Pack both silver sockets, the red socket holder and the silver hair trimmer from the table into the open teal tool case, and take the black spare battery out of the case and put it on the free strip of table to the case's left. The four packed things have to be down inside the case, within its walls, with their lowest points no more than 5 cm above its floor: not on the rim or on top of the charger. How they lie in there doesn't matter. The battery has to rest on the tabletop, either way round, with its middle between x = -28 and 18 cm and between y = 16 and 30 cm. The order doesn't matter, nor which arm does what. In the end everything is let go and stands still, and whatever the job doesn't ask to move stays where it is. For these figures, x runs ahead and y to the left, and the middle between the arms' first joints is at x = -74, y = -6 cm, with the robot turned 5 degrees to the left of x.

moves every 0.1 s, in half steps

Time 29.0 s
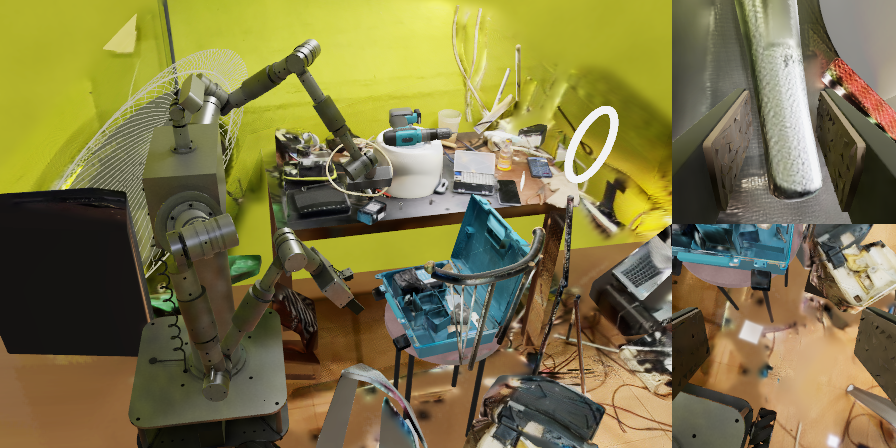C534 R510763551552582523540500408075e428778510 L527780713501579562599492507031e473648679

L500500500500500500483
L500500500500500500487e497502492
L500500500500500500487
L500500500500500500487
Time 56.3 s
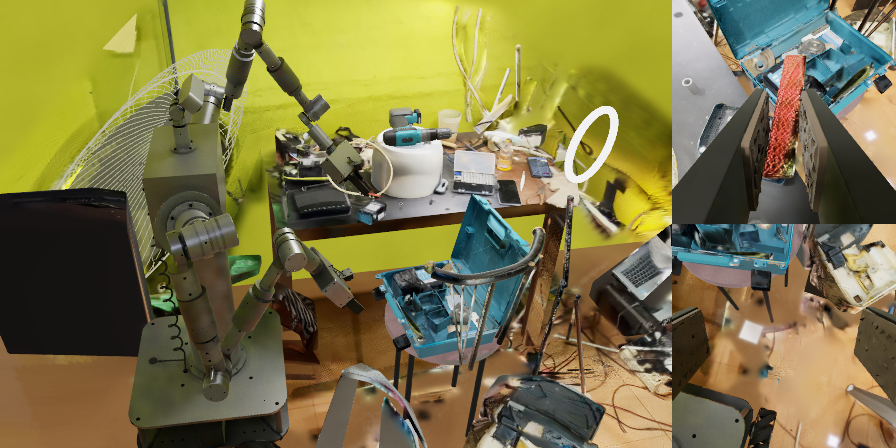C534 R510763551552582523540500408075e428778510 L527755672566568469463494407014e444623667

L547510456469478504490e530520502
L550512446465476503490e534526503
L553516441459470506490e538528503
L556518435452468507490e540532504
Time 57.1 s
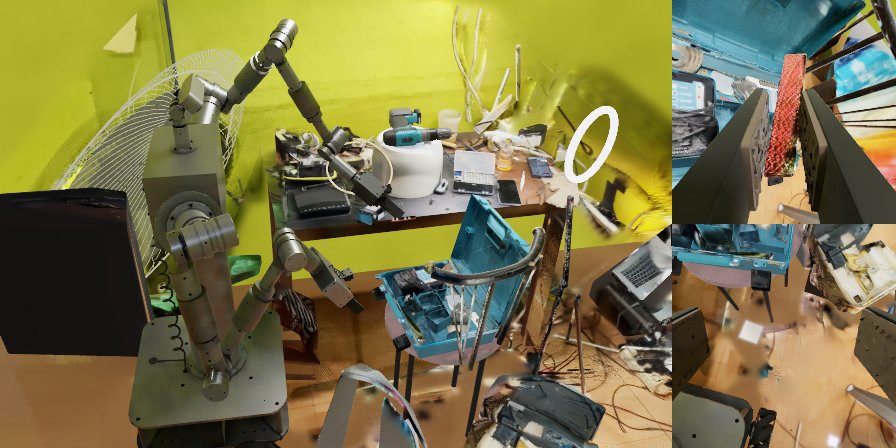C534 R510763551552582523540500408075e428778510 L551760642577550461513427433014e460636669

L547522422426454520490e545548512
L543524425422452523490e545552512
L542522429417450527490e542554514
L539530441415446530490e542556518
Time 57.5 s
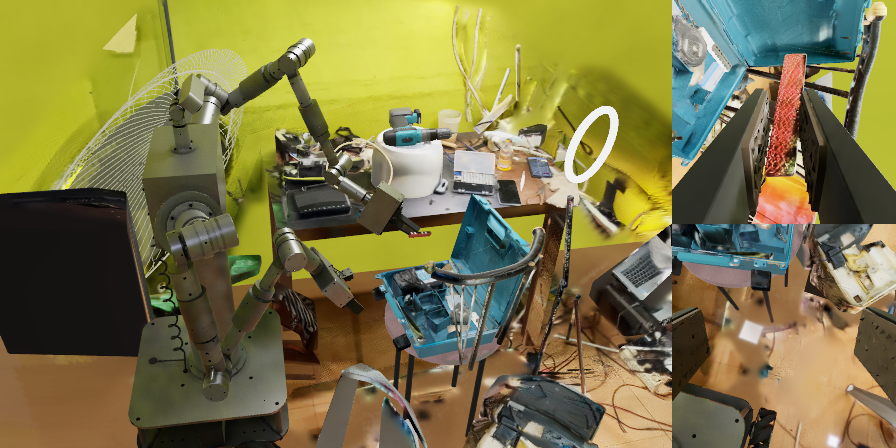C534 R510763551552582523540500408075e428778510 L561764626584541464543410498014e469647672

L536530448413442532490e540558518
L532534460410440534490e538560519
L529540468410436536490e537564521
L521546477410434538490e533564523
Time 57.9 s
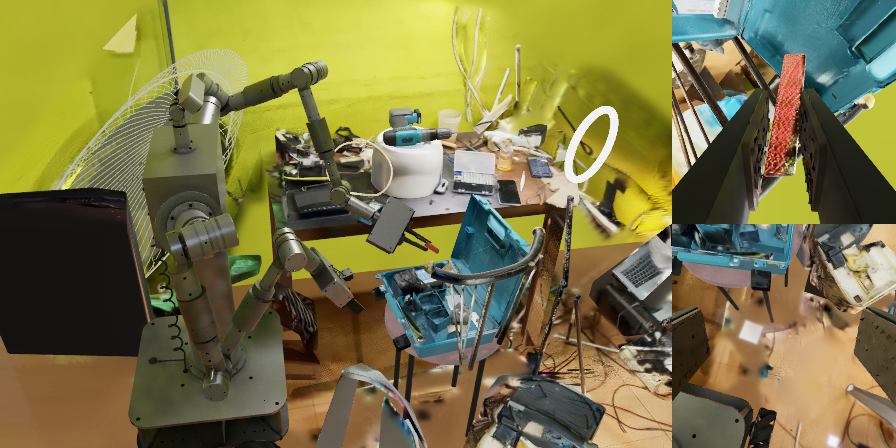C534 R510763551552582523540500408075e428778510 L569770617588542476545448573014e477660676

L518554490410432538490e529564524
L514560498412430538490e527566524
L504564501412426540490e523564525
L497568506416424539490e521564525
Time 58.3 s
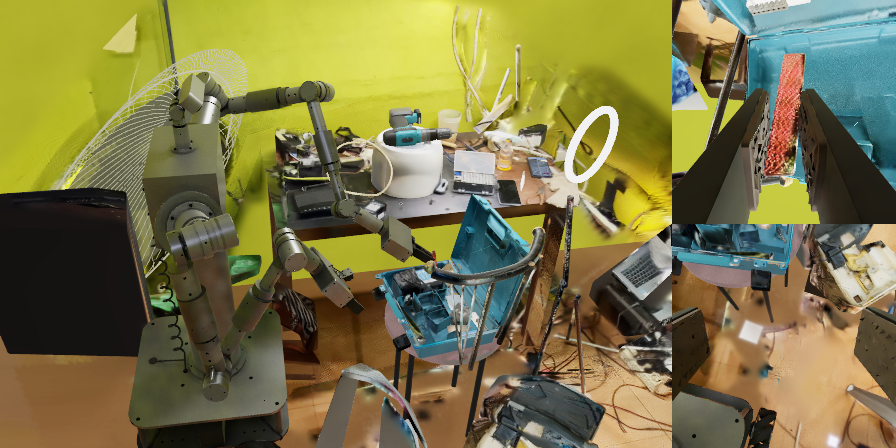C534 R510763551552582523540500408075e428778510 L572782617582556491499519598014e483673682

L492572513422424539490e516564527
L484574510424424540490e514560526
L479574509428424538490e510560526
L478570511436426537490e509558525
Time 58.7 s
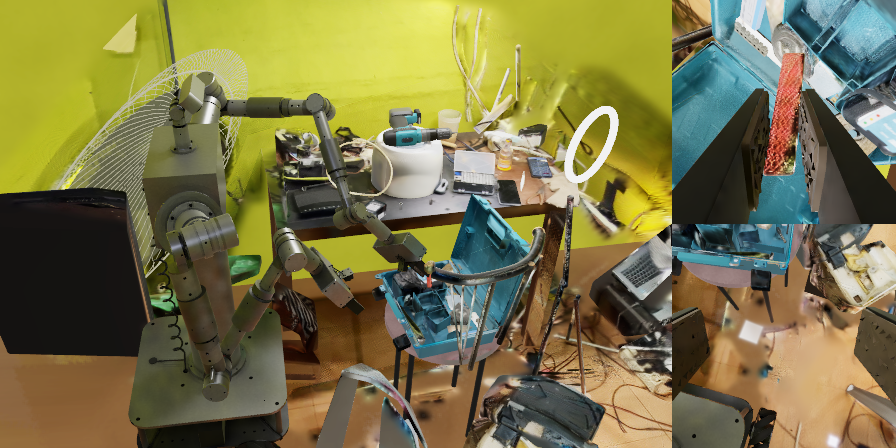C534 R510763551552582523540500408075e428778510 L569797619567575497439556556014e485686687

L472568510440428536490e505554523
L471562506447430535490e503550523
L471556504453436534490e501548520
L471552502457440530490e501542520
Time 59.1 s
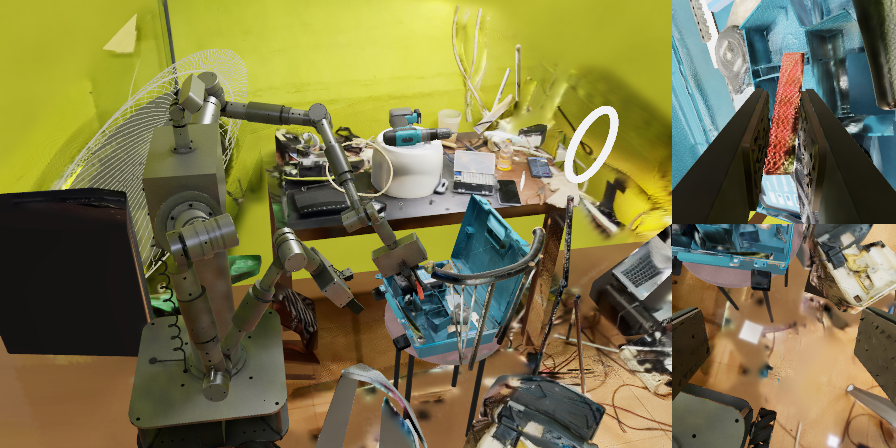C534 R510763551552582523540500408075e428778510 L563809620547588494412547493014e486697692

L474544500464446527490e500538516
L478538501468454524490e498532516
L480532499475462521490e498526514
L484522498481470518490e499522508
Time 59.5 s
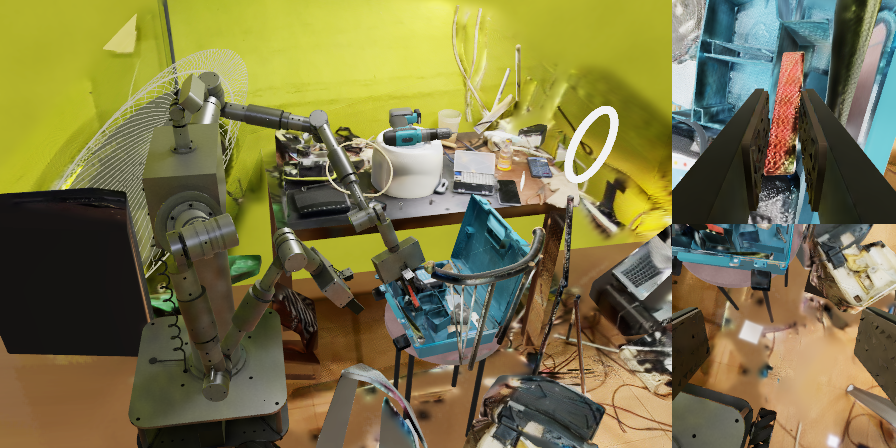C534 R510763551552582523540500408075e428778510 L559816620535593488414526456014e486703695

L490516503486478512490e499516508
L492510501493488507490e499508504
L496504499e500504500
hold
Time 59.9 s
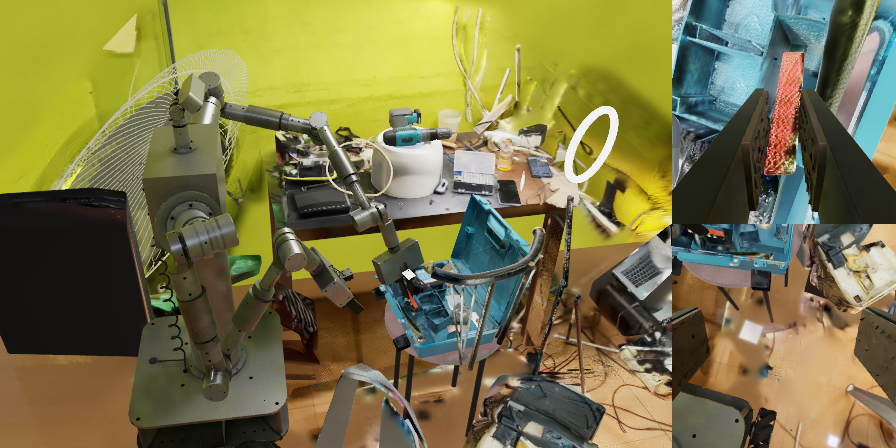C534 R510763551552582523540500408075e428778510 L558818620531594486417520447014e486705695

hold
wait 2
L500512500
L502526500
L500522500
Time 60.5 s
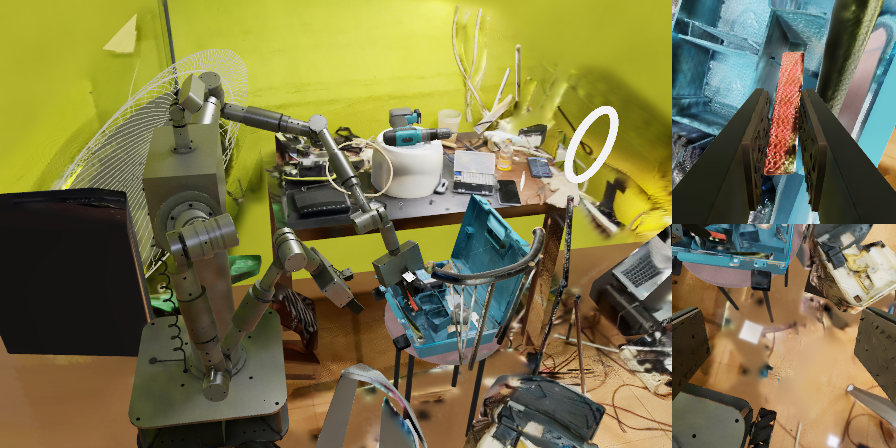C534 R510763551552582523540500408075e428778510 L558821620531594486417520447014e485707694

L498520498
L500526498
L500520500
L500520498
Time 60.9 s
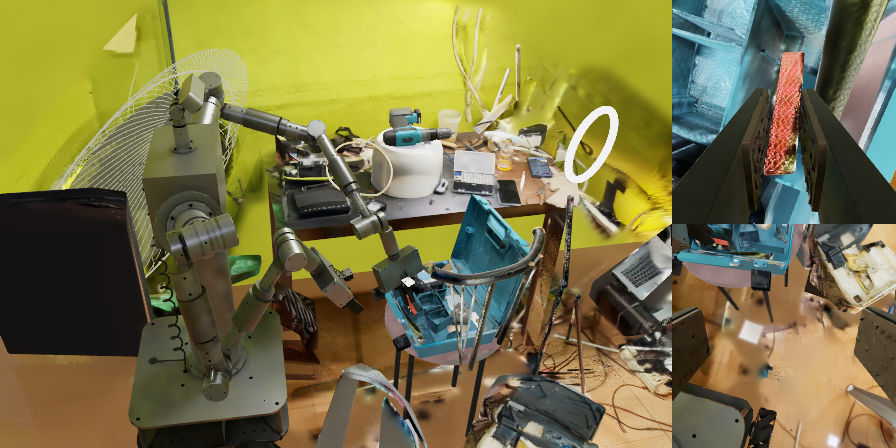C534 R510763551552582523540500408075e428778510 L558825619531594486417520447014e484711693

L502526498
L500522500
L498510500500500500514
L498502498500500500511
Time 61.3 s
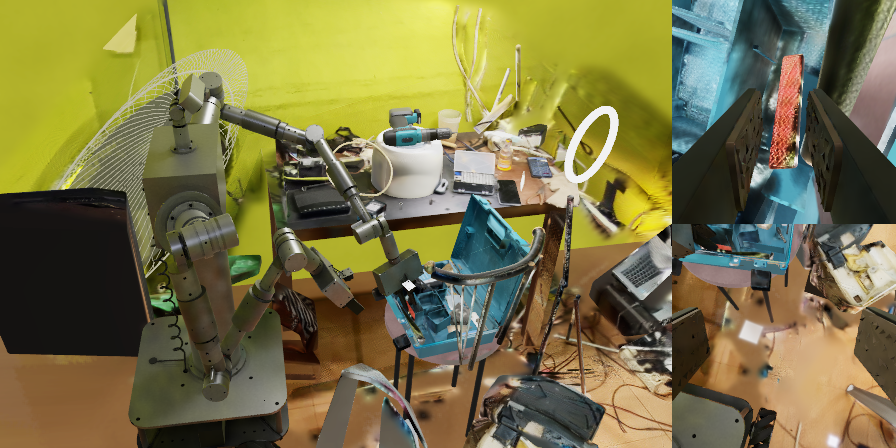C534 R510763551552582523540500408075e428778510 L558828619531594486417520447024e482714691

hold
hold
hold
hold
L498488502
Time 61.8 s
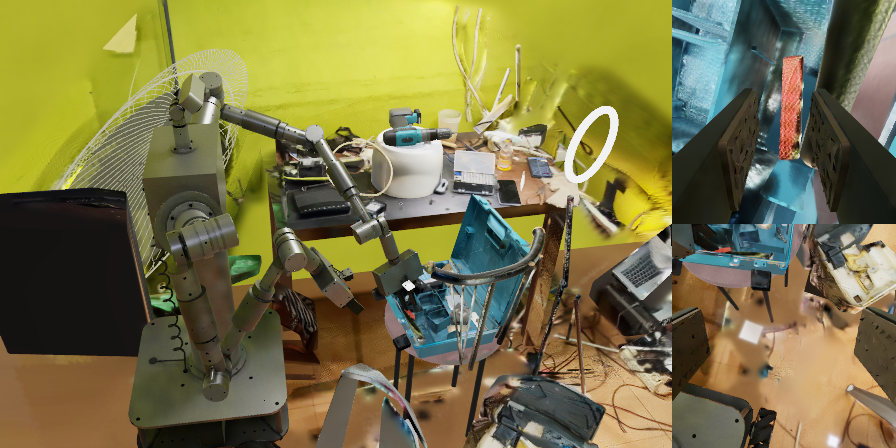C534 R510763551552582523540500408075e428778510 L558828619531594486417519447025e483713691

L495476503
L496482501
L500480502
L498476502
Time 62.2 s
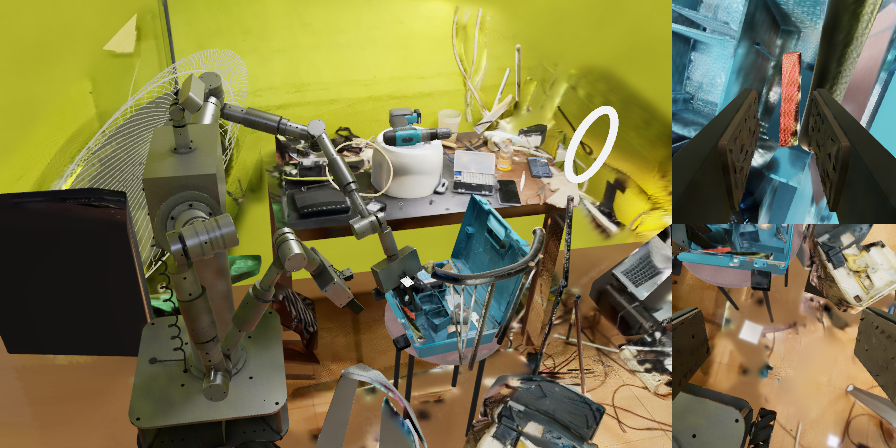C534 R510763551552582523540500408075e428778510 L557825620531594486417519447025e484710694

L498482502
L500480502500500500507
L498476502500500500507
L500482500
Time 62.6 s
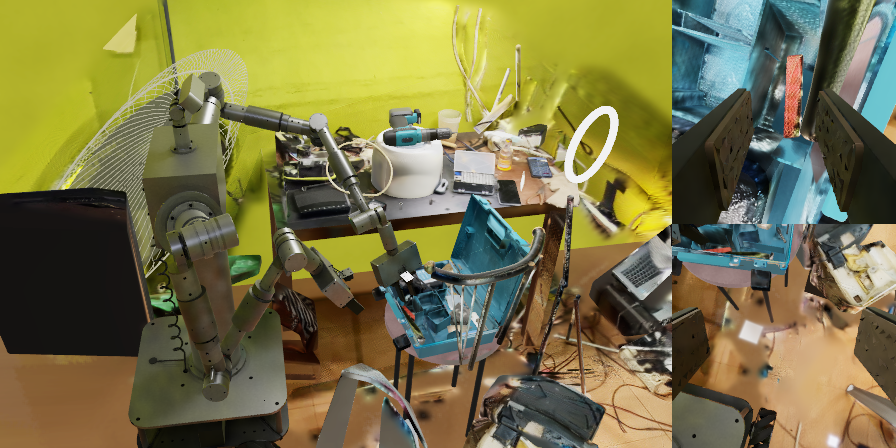C534 R510763551552582523540500408075e428778510 L557820620531594486417519447032e486706696

L500482500
L500474500
L502480500
L500482500
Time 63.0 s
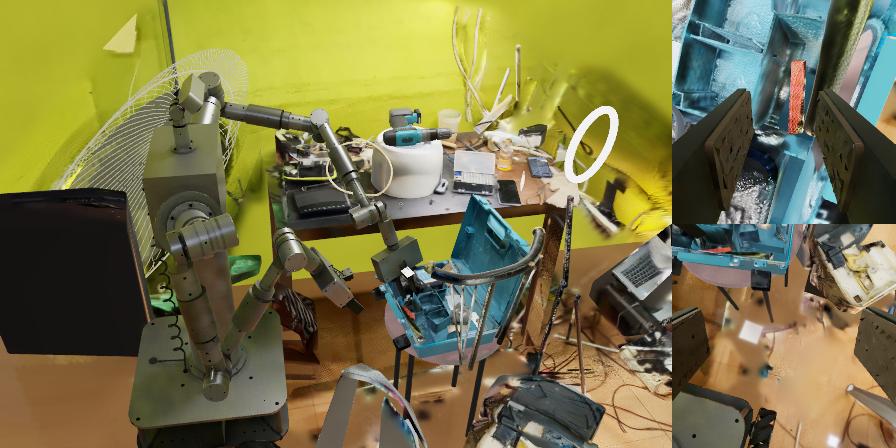C534 R510763551552582523540500408075e428778510 L557816620531594486417519447032e486703697

L498476500
L500480500
L502480500
L500476500
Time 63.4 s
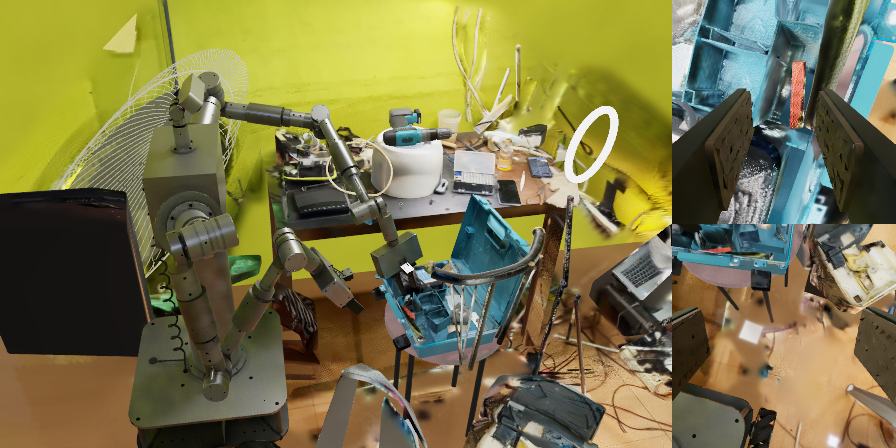C534 R510763552552582523540500408075e428778510 L556812620531594486417520447032e487700699

L500482498
L502482500
L500476500
L500480500
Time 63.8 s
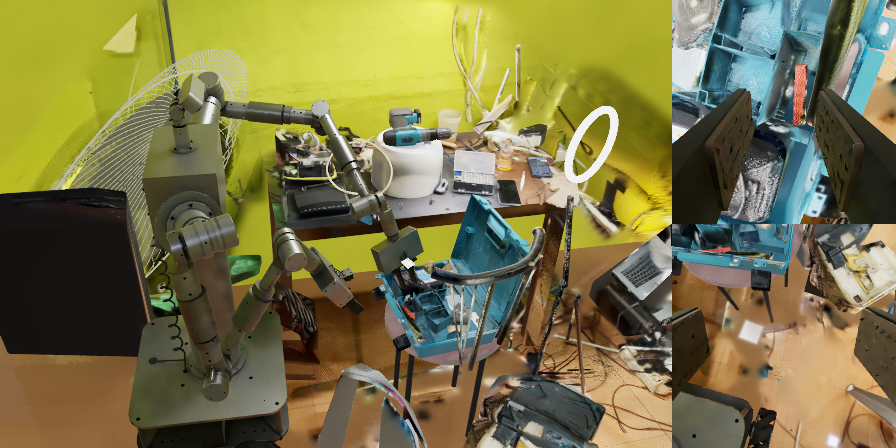C534 R510763552552582523540500408075e428778510 L557807620531594486417520447032e488697700

L500480500
L500476500
L502482498
L502482500
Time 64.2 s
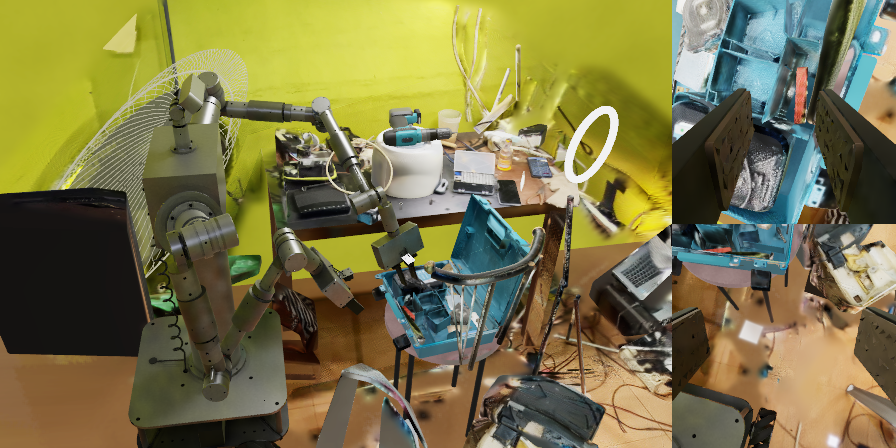C534 R510763552552582523540500408075e428778510 L557803620531594486417520447032e488694701

L500474500
L500480500
L500482500
L500476500
